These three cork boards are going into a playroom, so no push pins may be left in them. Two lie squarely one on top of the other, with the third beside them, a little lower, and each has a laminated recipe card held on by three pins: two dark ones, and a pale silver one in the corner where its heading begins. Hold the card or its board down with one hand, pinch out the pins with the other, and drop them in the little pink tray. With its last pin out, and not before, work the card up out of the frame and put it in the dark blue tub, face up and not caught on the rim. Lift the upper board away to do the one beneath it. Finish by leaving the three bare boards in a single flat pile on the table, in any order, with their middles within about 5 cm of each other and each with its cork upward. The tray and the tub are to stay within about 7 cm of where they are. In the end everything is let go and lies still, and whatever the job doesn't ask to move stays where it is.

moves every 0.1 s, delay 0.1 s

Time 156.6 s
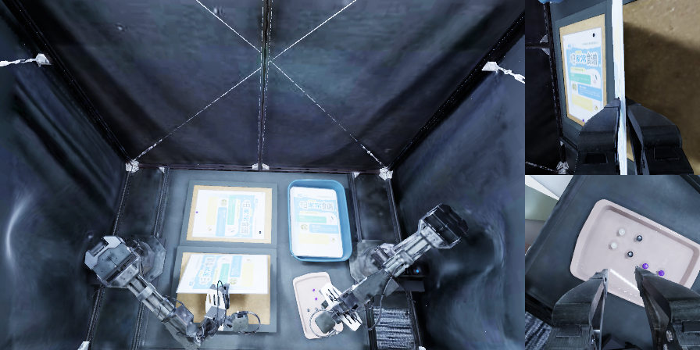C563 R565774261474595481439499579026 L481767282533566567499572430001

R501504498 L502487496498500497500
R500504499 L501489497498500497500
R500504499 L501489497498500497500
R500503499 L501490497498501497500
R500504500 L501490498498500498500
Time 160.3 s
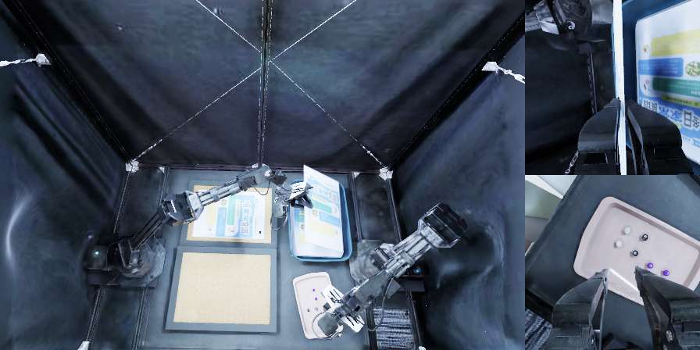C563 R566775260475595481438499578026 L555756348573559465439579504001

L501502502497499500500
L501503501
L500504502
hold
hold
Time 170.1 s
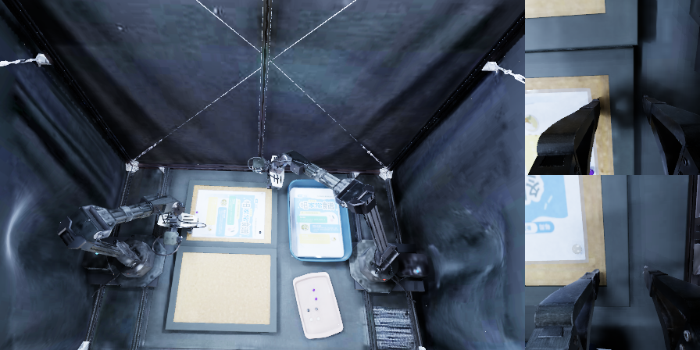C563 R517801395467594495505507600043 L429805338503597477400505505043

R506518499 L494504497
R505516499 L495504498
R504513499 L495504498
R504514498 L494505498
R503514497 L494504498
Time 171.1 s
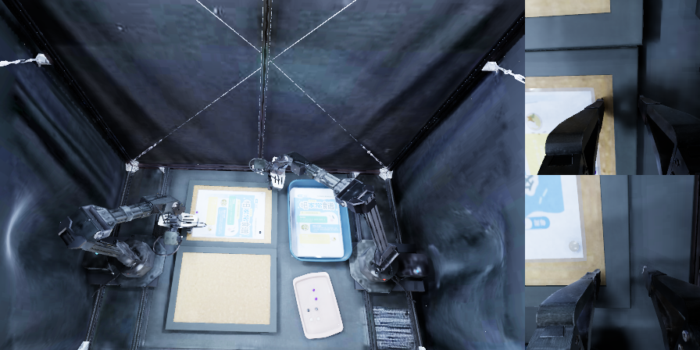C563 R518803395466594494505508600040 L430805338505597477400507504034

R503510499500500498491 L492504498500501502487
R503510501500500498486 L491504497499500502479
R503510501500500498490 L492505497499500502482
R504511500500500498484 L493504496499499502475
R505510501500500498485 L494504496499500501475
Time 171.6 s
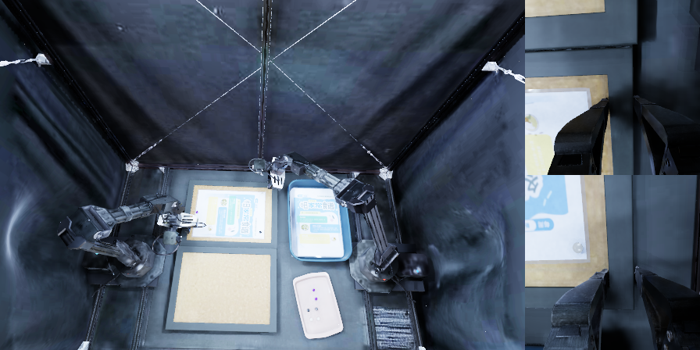C563 R518803395466594493505509600026 L429805338504597477400506505025

R504510501500500498475 L495504497499499501475
R503510501500500498475 L495504498
R503510501500500498475 L494504497
R504509501 L494504497
R504510500 L494504497
R504510501 L494504497
R504510500 L494504498
R504510500 L494504497
R504510500 L494504497
R504510500 L494504497
R503510501 L494504497
R503510501 L494504498
R504510500 L494504497
R504510500 L494504497
R504509501 L495504498
R504510501 L494504497
R504510500 L494504497
R502504503 L497500501
R500498505 L499496504
R501498506 L498497505
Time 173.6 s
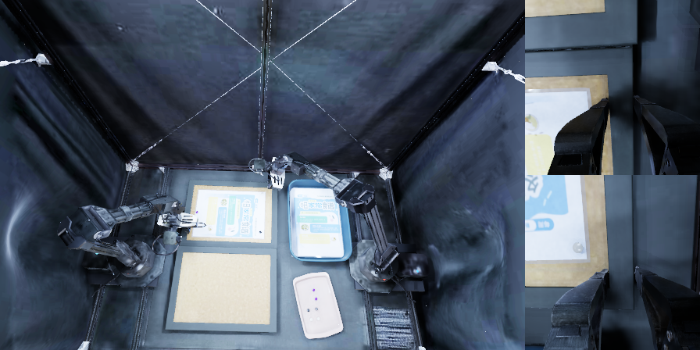C563 R518803395466594493505509599026 L429805338504597477400505505025

R501499508 L498498506
R501498507 L498498505
R501497506 L498497504
R501492505 L498492502
R500486504 L499487502
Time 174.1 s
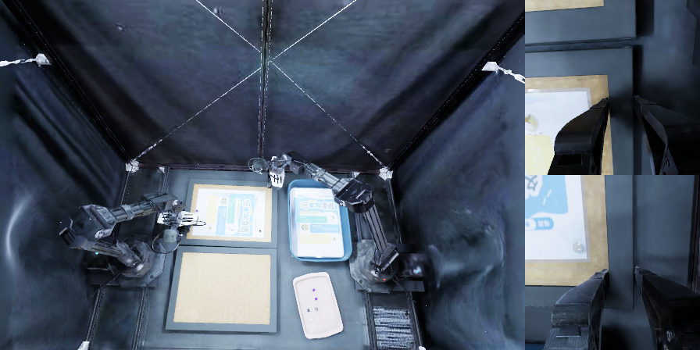C563 R518803395468594492504510599026 L429804339503597476400504506025

R500480504 L499481501
R501474505 L499478501
R500469506 L499476501
R501465507503500501490 L499476501
R501463502504500501490 L500475497
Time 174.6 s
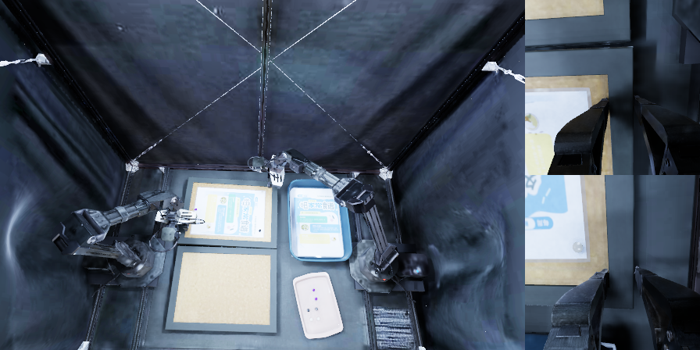C563 R518799394469595490504512599026 L428797339502597475400504505025

R500463498504500501490 L500475492
R500470485503500501490 L500482477
R500478473503500501490 L500490464
R500486462 L500496454
R499489458 L499499449
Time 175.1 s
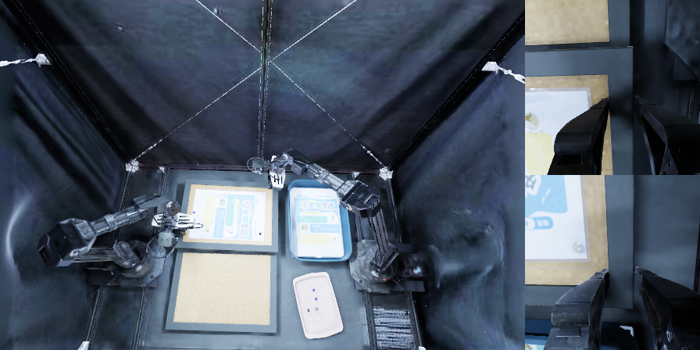C563 R517791387469595491503510599026 L429789331503597476400504504025

R498490458 L499500449499499499490
R498491460502500501490 L499501451
R499491463 L499501453
R499491465 L499501455
R499492467 L499501457
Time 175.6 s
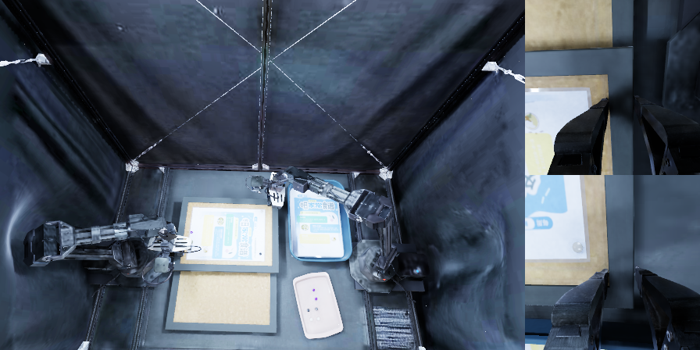C563 R517791368470595491502510599026 L429789310503597476400504503025

R499493468 L498501458499500499490
R498493470502500502490 L498501459
R499493470 L499501459
R500493470 L499501459499500499490
R499493469 L498501459
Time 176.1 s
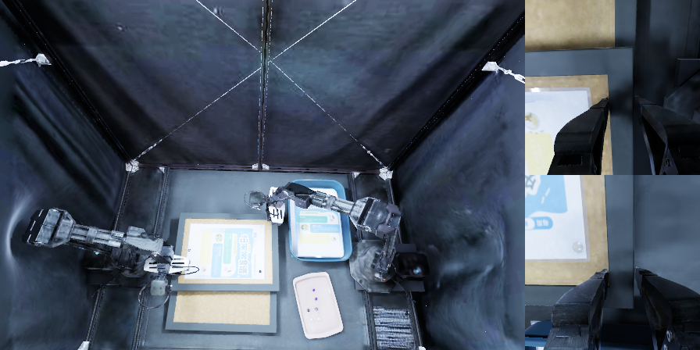C563 R516790351469595491501510600026 L428789292505597476400505501025

R499494468 L498501457
R500495467 L499501456
R499494463501500501490 L499500452498500501490
R499494462 L499500449
R499495457 L498500445499500500490
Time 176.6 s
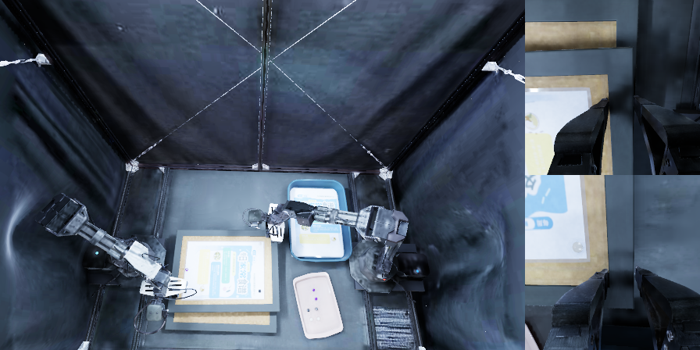C563 R515790334470595491500509600026 L428790274505597475400505500025

R499495455 L497500443
R500498461 L496503448
R500502468501501501490 L497505455498500500490
R501505482 L497509471
R501508494 L497510482
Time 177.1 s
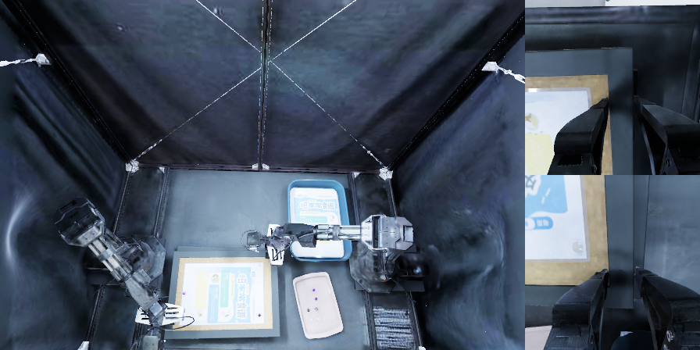C563 R514792315470595491499509600026 L428792254505597475400505500025

R500507502 L497509490
R500506504 L496506492
R500506505 L495505494
R500506505 L495505496
R501505505500501499519 L495503496499501501519
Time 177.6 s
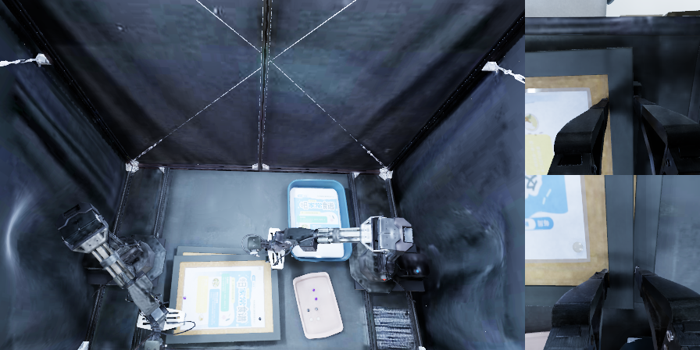C563 R514794313468595492498508600026 L428795251505597475400505499025

R501504505500501499519 L494502496499501501519
R501503505500501499516 L495501497499501500516
R501503503 L499500499
R501503501
R501503500
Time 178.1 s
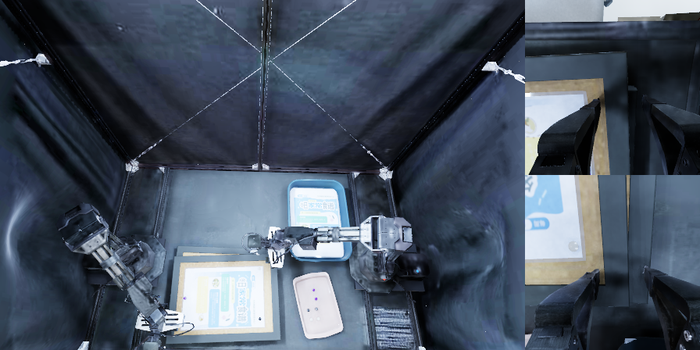C563 R514794314469595492500508600043 L427796250504596474400504500043

R500502500
hold
hold
hold
hold
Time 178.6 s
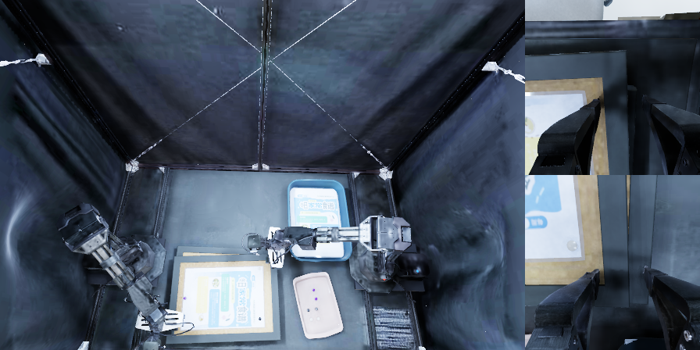C563 R514795314469595492500508600043 L427796250504596474400504499043

hold
R498486494501499503482 L499494500
R497473487502498505482 L499489501
R494462466503493507489 L508476504495491496460
R492458446503488507500 L516466506490483492460
R490469429503484504500 L534466518487469491470
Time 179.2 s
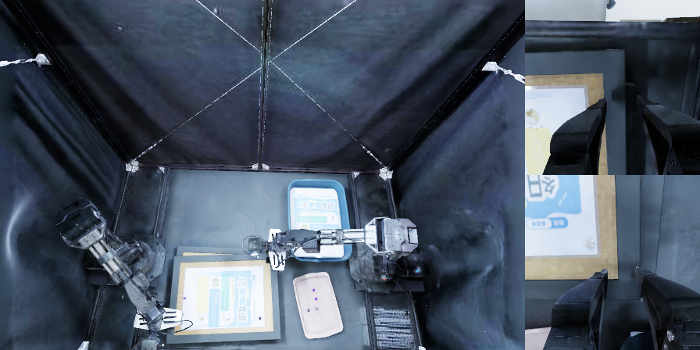C563 R514789309467594493496506600026 L427791251508595471400507494020

R488480422502483502500 L549471529487459492490
R488489421502483501500 L562483539489453495500
R488495422502484501500 L567492543492451498500
R489499427502486501500 L565504542494455502500
R489502431502488500500 L564510539496459503500
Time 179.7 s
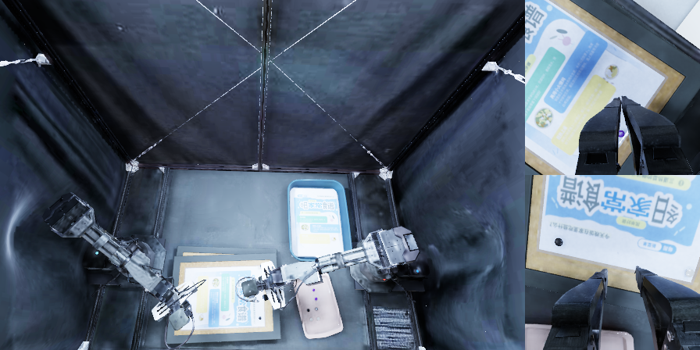C563 R509784277467594488471502596026 L450782265535589470425507434000

R492510445503491499500 L552518530497466504500
R493514457503494498500 L539524522499473506500
R495508475502497499500 L523516510500486504500
R497501488 L513506504500494501500
R497496495 L508500501
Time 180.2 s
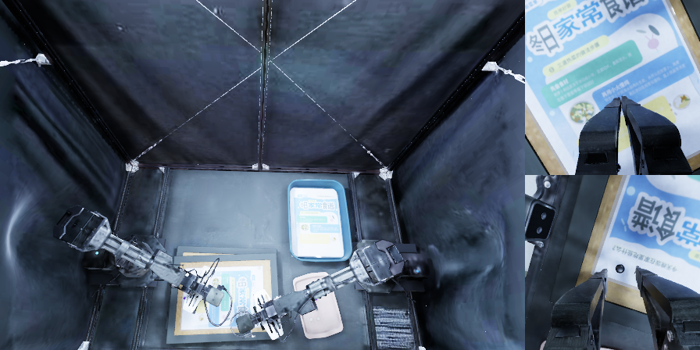C563 R507789258472595489461499592026 L466790275538591482459500409000

R497495496 L507498501
R498495496 L507498501
R497494496 L506498501
R498495497 L505499501
R499496498 L503499500
